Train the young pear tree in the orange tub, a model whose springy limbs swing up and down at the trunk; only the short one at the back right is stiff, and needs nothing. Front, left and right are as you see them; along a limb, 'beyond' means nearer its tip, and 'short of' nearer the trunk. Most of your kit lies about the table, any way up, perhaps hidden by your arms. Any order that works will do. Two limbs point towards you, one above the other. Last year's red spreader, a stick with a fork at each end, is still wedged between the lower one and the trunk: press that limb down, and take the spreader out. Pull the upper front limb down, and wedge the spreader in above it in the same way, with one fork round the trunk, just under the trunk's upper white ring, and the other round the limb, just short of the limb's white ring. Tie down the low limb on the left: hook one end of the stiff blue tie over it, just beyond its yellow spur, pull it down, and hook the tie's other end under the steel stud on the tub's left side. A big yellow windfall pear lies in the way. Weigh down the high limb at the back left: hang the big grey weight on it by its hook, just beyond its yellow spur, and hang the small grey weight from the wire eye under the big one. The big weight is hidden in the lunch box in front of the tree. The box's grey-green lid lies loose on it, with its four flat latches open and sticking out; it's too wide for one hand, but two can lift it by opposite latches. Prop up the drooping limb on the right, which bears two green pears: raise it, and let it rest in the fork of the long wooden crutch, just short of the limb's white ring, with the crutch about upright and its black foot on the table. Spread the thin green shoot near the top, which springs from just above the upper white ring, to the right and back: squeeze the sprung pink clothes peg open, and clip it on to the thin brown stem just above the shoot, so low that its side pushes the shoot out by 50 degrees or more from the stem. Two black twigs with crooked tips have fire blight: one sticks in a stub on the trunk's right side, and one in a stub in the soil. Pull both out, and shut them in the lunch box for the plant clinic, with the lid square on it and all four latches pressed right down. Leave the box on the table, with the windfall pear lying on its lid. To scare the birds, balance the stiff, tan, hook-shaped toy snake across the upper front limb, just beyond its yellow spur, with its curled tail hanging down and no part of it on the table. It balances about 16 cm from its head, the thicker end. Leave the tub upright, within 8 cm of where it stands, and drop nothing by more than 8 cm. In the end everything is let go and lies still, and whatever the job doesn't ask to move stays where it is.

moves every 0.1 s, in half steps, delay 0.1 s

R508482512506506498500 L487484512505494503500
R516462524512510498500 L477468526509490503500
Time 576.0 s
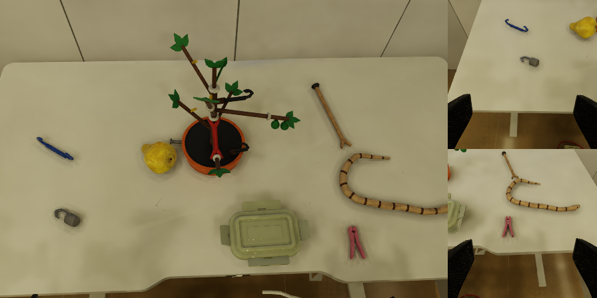C560 R583666280503554584600494501100 L422665277492559580600503508100

R531424551524518495500 L456436553519480509500
R541390573533524492500 L438406576529474512500
R539368591540522488500 L435386595536476516500
R533362599543516484500 L440376604541480519500
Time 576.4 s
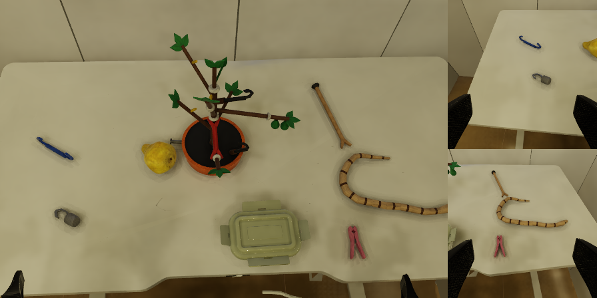C560 R588652289513542590599491489100 L414654287479550584598507521100

R517362603543508484500 L458376614542490520500
R504364608543502484500 L474376617544498520500
R481374613541490483500 L501384623542510520500
R465382616538482482500 L523390629539520519500
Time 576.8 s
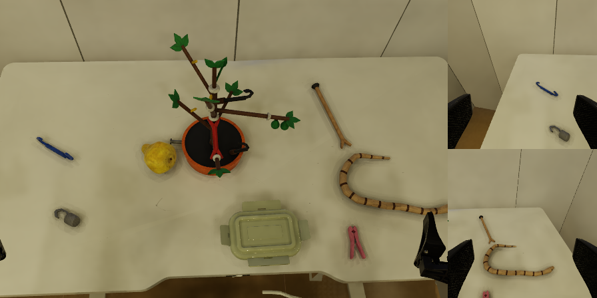C560 R590632306518520596598487484100 L409636305472528592596512526100

R443402620535472483500 L551408631534532517500
R427416623531464484500 L574422632532540515500
R411468611517456488500 L601468603522550510500
R402514597505450490500 L620508576513556507500
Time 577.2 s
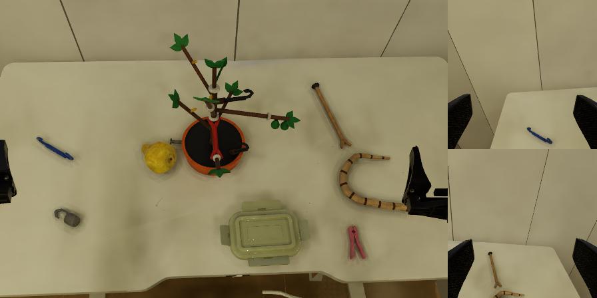C560 R579619326501504600598480500100 L418624325489511599598517509100

R400558577494448494500 L634550555501564502500
R429554547491460499500 L594548534496546499500
R426576540482456502500 L599566530489550497500
R412582548475446506500 L610566537483558493500
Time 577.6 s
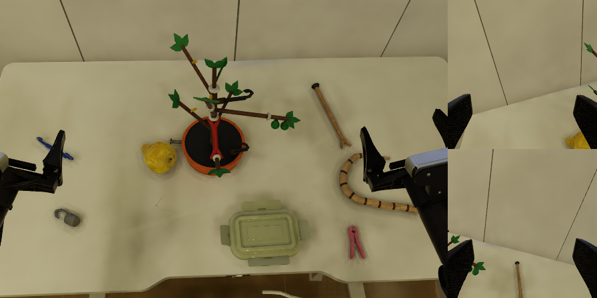C560 R566627336478508597595478524100 L435631333517511598596519481100

R389580555471432509500 L626570547478568490500
R375572556468420512500 L637560550472576486500
R369560549468416512500 L643544548472582484500
R395536533474430510500 L616528535477568486500
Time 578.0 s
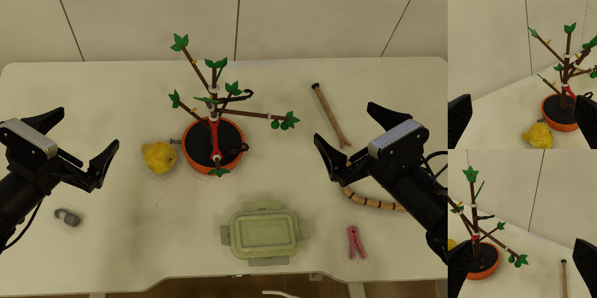C560 R549640345445521581581489558100 L454642341549522584585510448100

R424526519480448508500 L586516521484552488500
R458514507489470504500 L547508509492528494500
R480506502494486502500 L524502503495514497500
R491502499498494501500 L511498501497506499500
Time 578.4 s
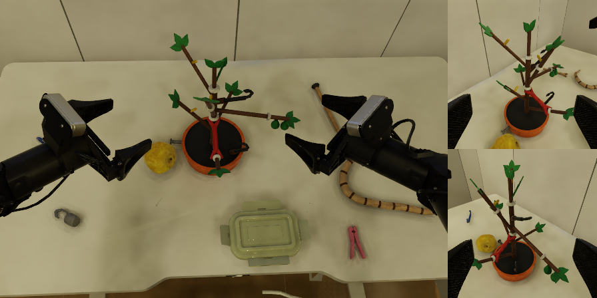C560 R538644349425526561563500578100 L466646345570525566569500427100

L506498500
L506500500
L504500501
L504500501
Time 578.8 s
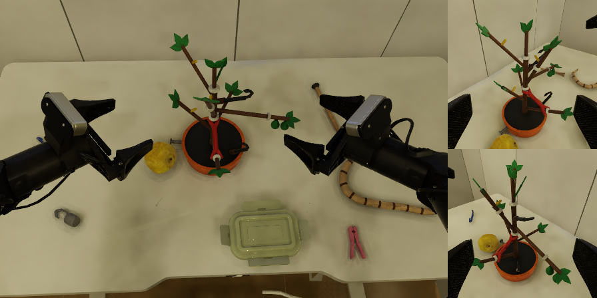C560 R537644349424526560562500578100 L466645345571526565568500426100

L504500501
L504500501
L504500501
L504500501
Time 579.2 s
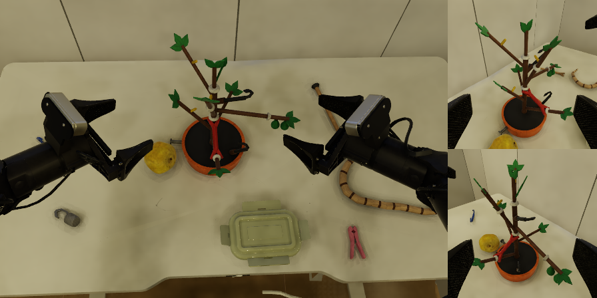C560 R537645349424526560562500579100 L466645345571526565568499426100

hold
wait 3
R490518501496500501500 L509512510489498493500
R478534503490498503500 L519528519479494488500
R446566500481494506464 L542564535459494477474
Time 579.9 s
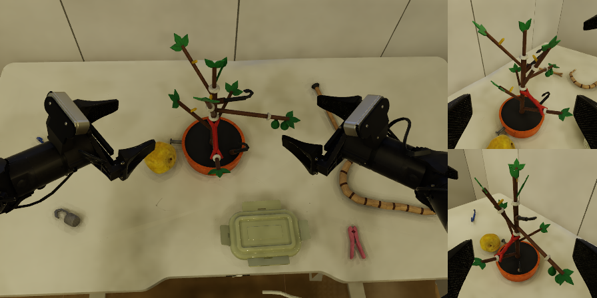C560 R535646348423526558560502580100 L469647345573527563566494426100

R425592500474492510464 L560590546442490468474
R405604498471488513460 L575608552430490463460
R399602498469486514460 L581612552425492460466
R399602500469488514460 L581612552425492460466
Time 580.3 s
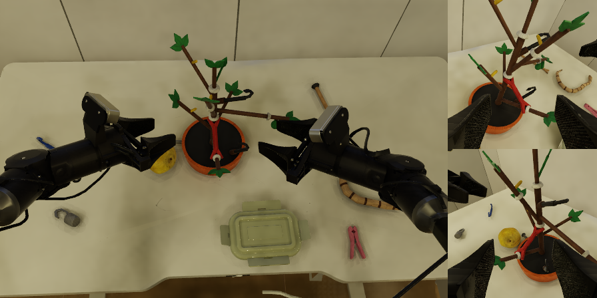C560 R522659347417529547553517583049 L479662351576533555564462434054

R401600499469488514460 L579610551427492460482
R425576500476492512474 L564584539442492468493
R446552502484494509492 L548558527457494476500
R471522503494496506500 L526524515479496486500
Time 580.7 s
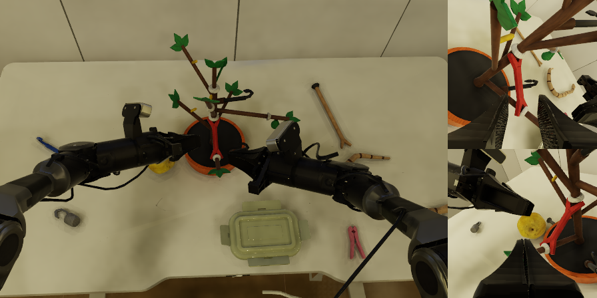C560 R505678346412532534545536582000 L492682359581539543556427461028

R489502504 L511502509491498492500
R497494503 L501494504
R501492504 L499492504
R501492504 L501494502
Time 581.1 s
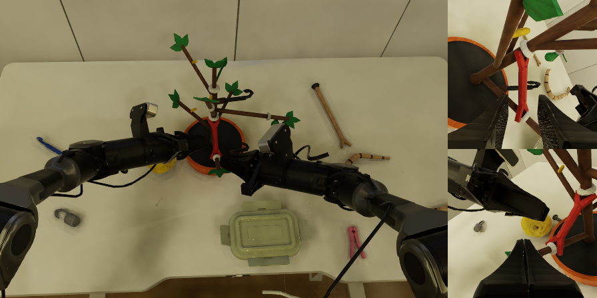C560 R504679346411532533544538582000 L494683360582538542554424464028

R501494504 L499494503
R501494504 L498494501
R501494504 L498494501
R501494504 L498496501
R501494504 L498494501
R501494504 L498496501
R503494503 L498496501
R503496503 L498496501
R501496502 L498494501
R501496502 L498496501
R501496502 L498496501
R503496501 L498496501
R501496502 L499496503
R501496502 L498496501
R503496501 L498496501
R503496501 L499496503
R503496501 L498496501
L498496501
L499496503
L499496503
L502502508
L507506515501496502500
L520510523501496502495
L530514528501496502495
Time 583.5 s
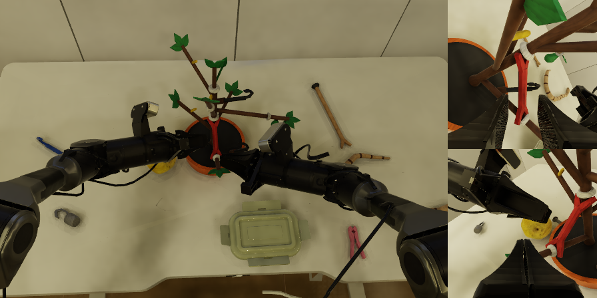C560 R504678346411531534544537582000 L495683361582538542554424464027

L532516528
L526516523
L518512517
L511510515
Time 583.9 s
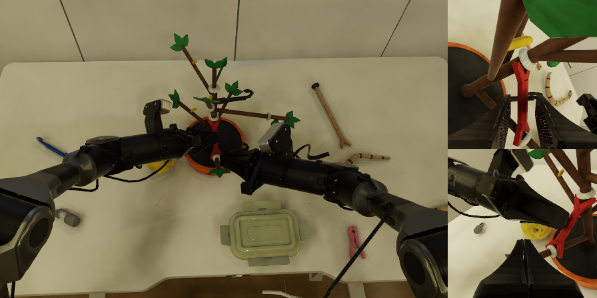C560 R504678347411531534544537582000 L500686364582538542554424464024

L507504508500498500500
L504498505501500497500
L501498504501500497476
L501496504501500497476
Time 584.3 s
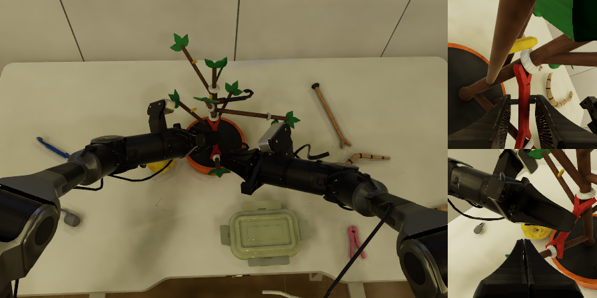C560 R504678347411531534544537582000 L501687365582538542553424464010

L501496502502500499490
L501498504500498500491
L501498504500498500491
L499498504500498500491
R497506505499502498500
R495510510
R481516514
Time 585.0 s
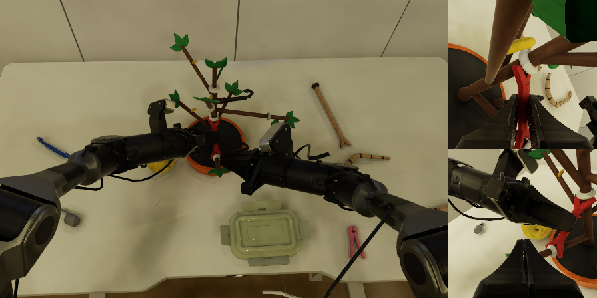C560 R504678347411530534544537582000 L501687365583537542553424463009

R472522519
R469528514499500498500
R473530506499496498500
R487542493497492497500
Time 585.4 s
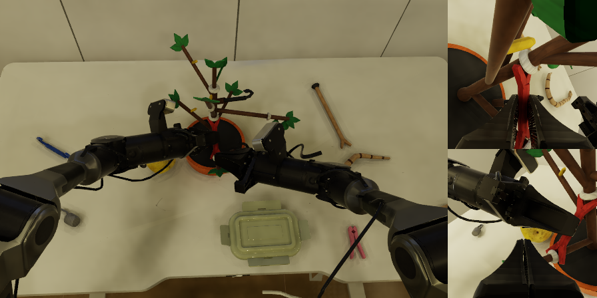C560 R500680348411530534544538582000 L501687365583537542553424463010

R497548484494490495500
R499538484497490497500
R500546481494488495500
R502554480494488495500
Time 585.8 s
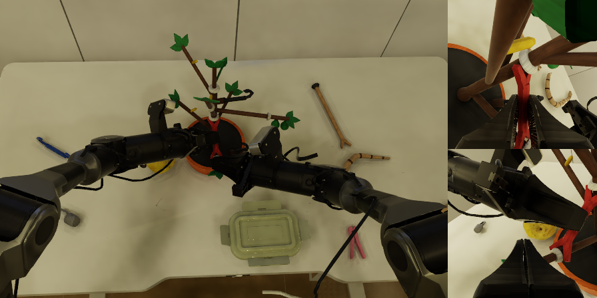C560 R499683347409529530540539583000 L501687365583537542553424464010

R502554480494490494500
R502552485494490494500
R502550487494490494500
R501548489494490495500
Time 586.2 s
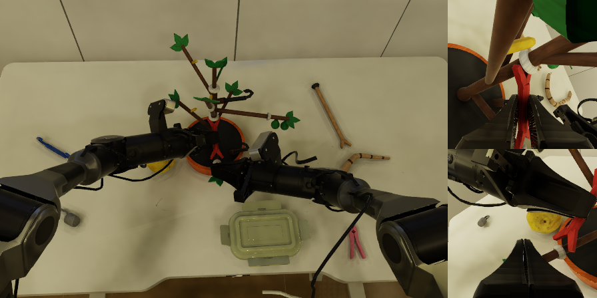C560 R499688345408529525536541584000 L501686365583537542553423464010

R501540491498490494500
R500538494498492494500
R502538493498492494500
R498532494496494495500
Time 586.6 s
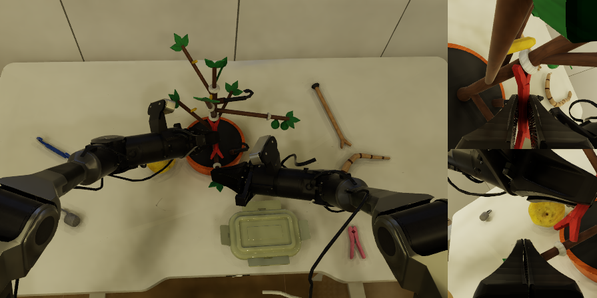C560 R499690344407529522533541585000 L501687365583537542553423464010

R496526493496496495500
R496524495496498495500
R496524495496498495500
R496524495496496495500
R498524494496496495500
R499524496496498495500
R498524494496498493500
R498524494496496493500
R498524494496498495500
R499524496496498495500
R498524494496498495500
R498524494496498493500
R498524494496498493500
R498526494496498493500
R498526494496498493500
R498524494496498493500
R498524494496498493500
R498526494496498493500
R498526494496498493500
R498526494496498493500
R498526494496498493500
R498524494496498493500
R499522496496498495500
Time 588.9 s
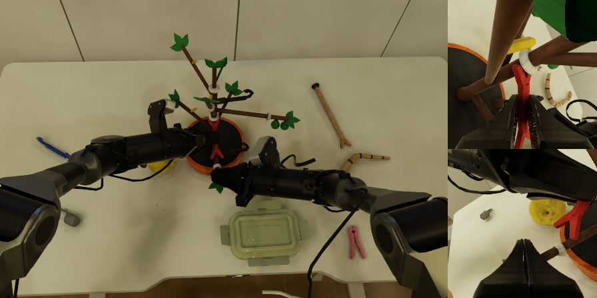C560 R499691344407529521532542585000 L501687365583537542553423464010

R499518498
R499516498
R499512498
R499512498
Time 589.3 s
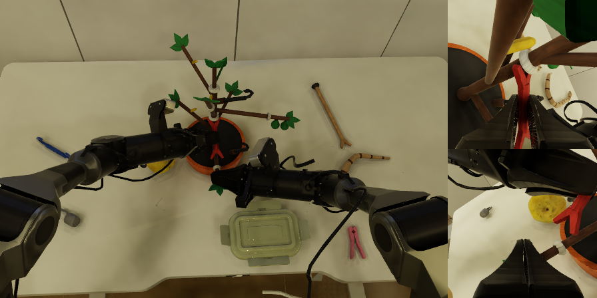C560 R499692344407529521532542585000 L501687365583537542553423464010

R499512498
R499512498 L499496496503500501491
R499512498 L500492492
R499512498 L500496485
R499510498 L499500477
R498506501 L492500473504500499491
R498504501 L483498472505500496491
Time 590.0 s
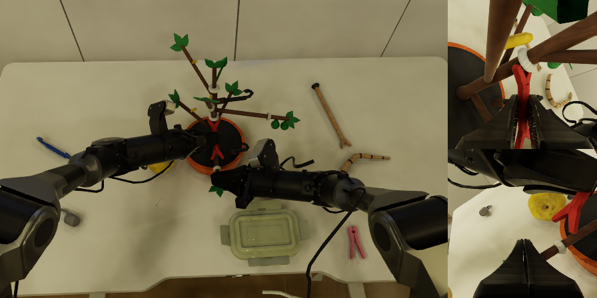C560 R499693343407530520532542585000 L501687363582538544554424465010

L472490471505502490491
L463480470503504484491
L457472469505504482491
L453470471504504480491
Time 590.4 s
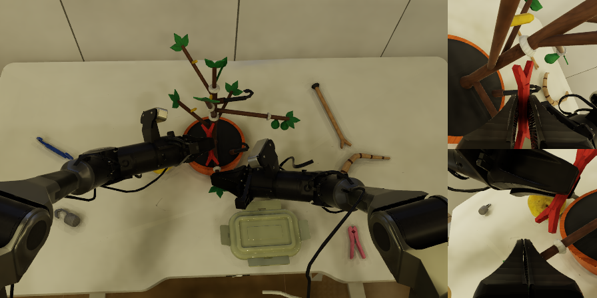C560 R499694343407531520532542585000 L497685360583533545550421464010

L464474473505504484491
L474480477504504486491
R504488505501500497500 L482492474503500497491
R507478508 L486502469502496506491
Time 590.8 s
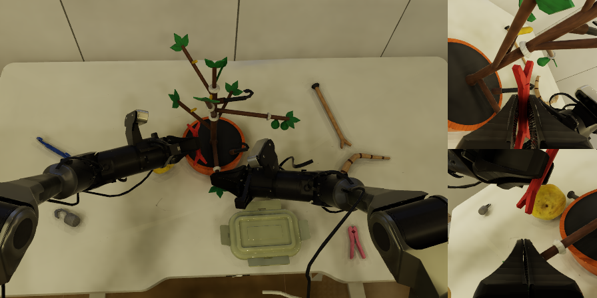C560 R499694343407531520532542585000 L492683359585527546545419464010

R507460515501502497500 L479510454503488518491
R507442523 L470518444502480527491
R505432530 L473518433504478534491
R504428532 L481514431507480537491
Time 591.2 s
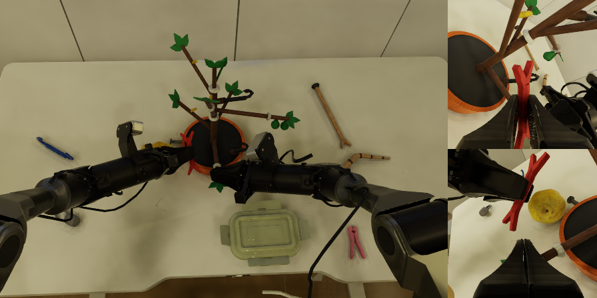C560 R499689345408533519533542585000 L488684352578534552555424467010

R504430539 L496498432512486540491
R505430542 L505486436515490541491
R513434534 L514460458516492539491
R520436525 L518442476516492537491
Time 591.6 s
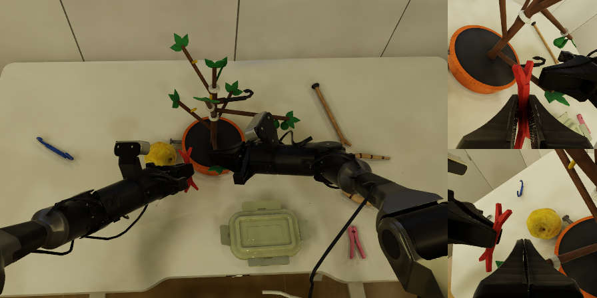C560 R498680351408534519533542585000 L489681342563547562575442468010

R522448516 L514448490513494527491
R539454503508498504500 L507442510507492521491
R556452493511498503500 L501438529499488517491
R553454490512496505500 L496446528496490514491
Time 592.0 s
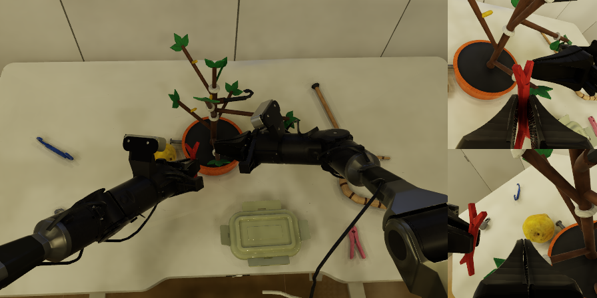C560 R502677353408535520534541584000 L491673343553552567583454469010

R550454491521494502514 L482458529495488512491
R529462493520494502505 L479472519492496507491
R532460494527492500500 L469466528485498507491
R532460494527492500500 L466464533485500507491
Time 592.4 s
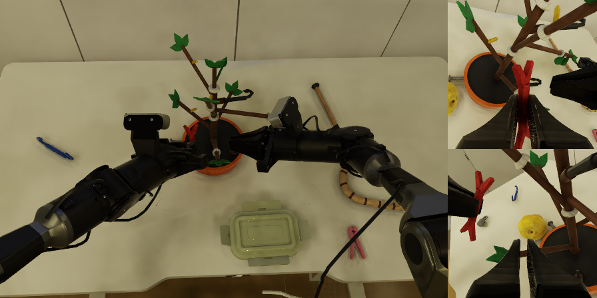C560 R508673353409535522534534588004 L490666348546557568587457477010

R535450498535490498507 L456462541477504501491
R536440501543490497507 L447470546472506498491
R527446500535492499506 L454484535477508499491
R525442501539490498509 L462494526477514493491
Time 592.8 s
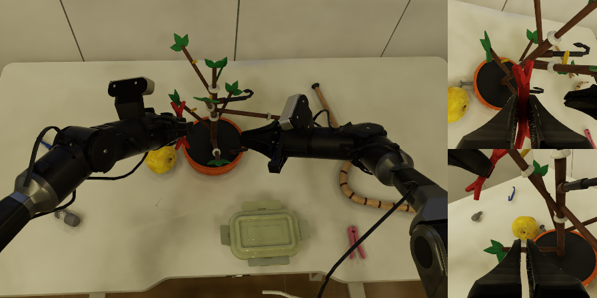C560 R513670354409534524531519593005 L484658355547565560586453482010

R523438501545490497509 L465502521475520487491
R520432504551490497512 L472508517475528481491
R517430507555492495509 L477510513478532477491
R504430505553490496512 L492512509483534474491
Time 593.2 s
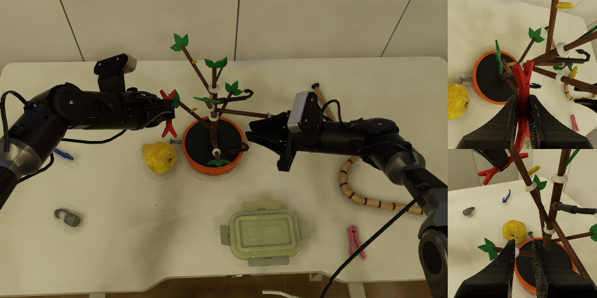C560 R516664355409533527526494596020 L479657359562567542578441480010

R492428502553490496509 L501512504487536473491
R484428503553490496512 L509508503493536471491
R478428505553492496508 L513506502497534470491
R468428504554492498505 L518502503501534468491
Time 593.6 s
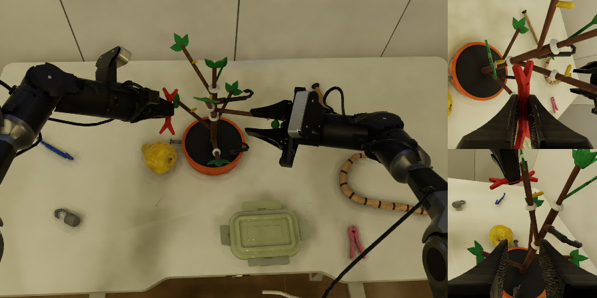C560 R514657356409530529519468593033 L481658361579556525562427471010

R464428505554492498500 L522500504503532468491
R452436507551492497500 L518500503505526475491
R444442509549494497500 L513500502505518482491
R441456512535496499500 L507502502501508491491
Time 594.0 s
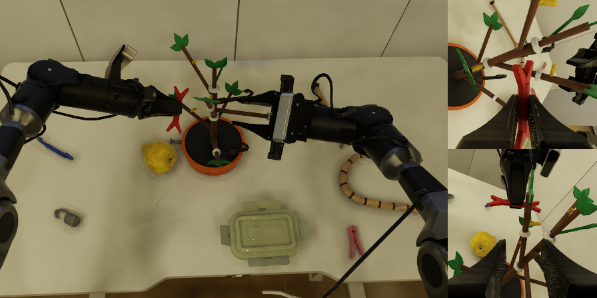C560 R508652356409527531513446583034 L484658362589544514546420463010

R446470515521498502500 L501504504
R467480514509500503500 L499506503
R475482514504502505500 L496506501
R476482512502502508500 L496506501
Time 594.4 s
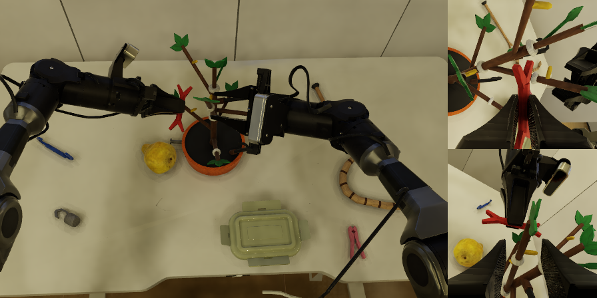C560 R498650358409526531508436577034 L485657362590541512543419461010

R478482511500502508500 L494506502
R480482508500502508500 L494506502
R488480508500502508500 L494508500
R490478507500502508500 L494508500
